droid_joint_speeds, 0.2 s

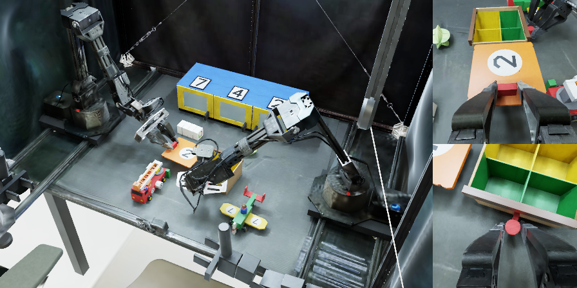R joints 34 32 3 -38 75 129, -126 -62 33, 62 14 -77, 24 -97 1, 18. L joints -3 4 69 5 -48 -1, -36 102 75, -13 -90 -41, -99 14 0, 24. Camera -963 -468 1076, 67 30 -68, 41 -91 0

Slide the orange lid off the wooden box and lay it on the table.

[0.00, 0.00, 0.00, 0.00, 0.00, 0.00, 1.00, -0.02, -0.03, 0.04, -0.03, -0.01, 0.01, 1.00]
